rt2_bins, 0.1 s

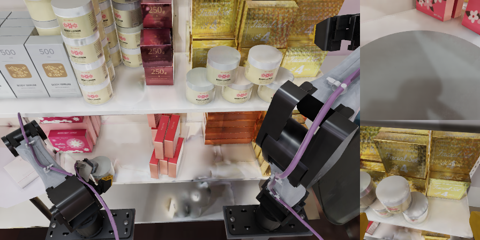R 247 -347 287, 89 16 -42, 17 -99 -1, 92. L 319 304 -363, 74 -61 -30, -63 -77 1, 90. Camera -245 8 567, 67 -2 -75, -4 -100 0

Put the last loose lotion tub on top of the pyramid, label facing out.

0 128 128 128 128 128 128 0 126 125 139 129 132 128 53
